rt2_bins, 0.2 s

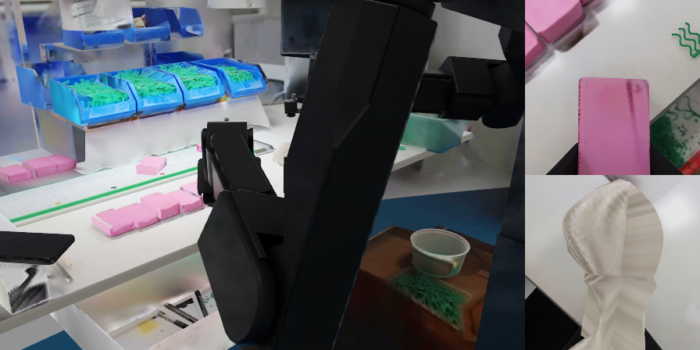R 375 -123 42, 26 24 -93, 68 -73 0, 27. L 349 122 30, 39 -36 -85, -64 -77 2, 41. Camera -278 641 405, 68 -64 -37, -68 -73 1

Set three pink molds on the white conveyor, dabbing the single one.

0 130 148 137 137 119 140 197 143 120 136 123 121 117 255
